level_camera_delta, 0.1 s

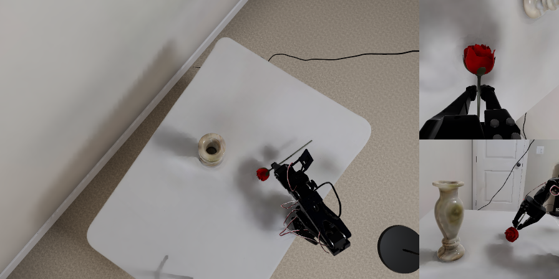R 190 901 79, -24 86 45, -54 -50 67, 2. Camera 975, 0 99 17, 100 0 0

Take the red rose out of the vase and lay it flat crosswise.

R501511500499498498498
